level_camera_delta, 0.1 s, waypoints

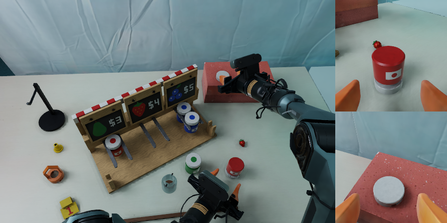R 211 599 592, -31 47 83, 93 -1 36, 63. L 168 689 267, 62 28 73, 76 0 -65, 65. Camera 746, 0 80 60, 100 0 0

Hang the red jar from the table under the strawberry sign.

R499500500500500500501 L503498507502499498501
